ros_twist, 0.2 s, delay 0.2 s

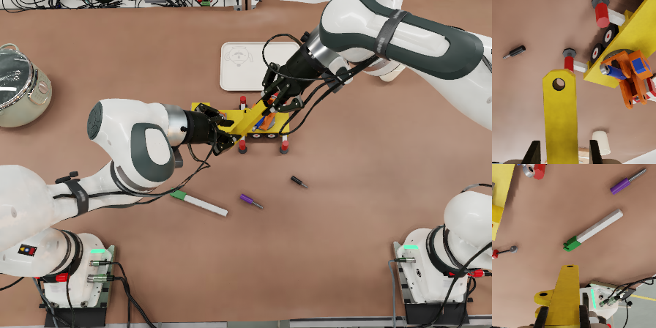R 321 -30 336, -30 63 -72, -91 -42 0, 27. L 285 49 282, 29 -65 -71, 92 40 1, 42. Camera -86 10 1033, 35 1 -94, -1 -100 -1

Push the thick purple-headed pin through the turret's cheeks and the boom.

right_twist: {linear: {x: 0.033, y: -0.076, z: -0.029}, angular: {x: -0.30, y: -0.06, z: -0.09}}
right_gripper: {position: 0.000}
left_twist: {linear: {x: -0.026, y: -0.013, z: -0.090}, angular: {x: 0.64, y: -0.71, z: -1.09}}
left_gripper: {position: 0.038}
